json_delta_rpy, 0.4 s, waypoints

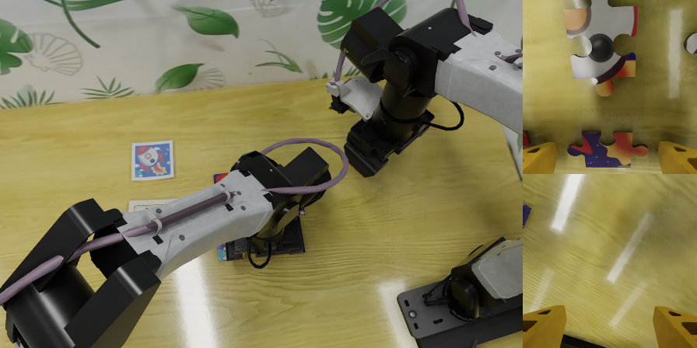R 233 -233 130, -1 0 -100, 43 -90 -1, 55. L 170 -34 13, -1 1 -100, -16 -99 -1, 65. Camera -14 23 753, 38 -11 -92, -28 -96 0

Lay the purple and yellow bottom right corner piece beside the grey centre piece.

{"right": {"position": {"x": -0.3, "y": -47.1, "z": 9.4}, "rotation": {"roll": 0.1, "pitch": 0.1, "yaw": -0.3}, "grip": 0.60}, "left": {"position": {"x": 7.9, "y": -12.6, "z": 27.1}, "rotation": {"roll": -4.2, "pitch": -2.0, "yaw": -0.2}, "grip": 0.67}}
